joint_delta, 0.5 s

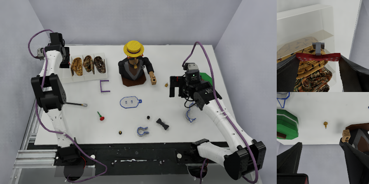R joints 19 63 56 -38 9 12, 292 -227 180, 71 7 -70, -7 100 4, 91. L joints 10 125 110 -41 -15 -83, 548 415 116, 49 36 -80, 85 2 53, 69. Camera -170 17 962, 50 -3 -87, -2 -100 3

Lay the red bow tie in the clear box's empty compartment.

L526568600441522472460
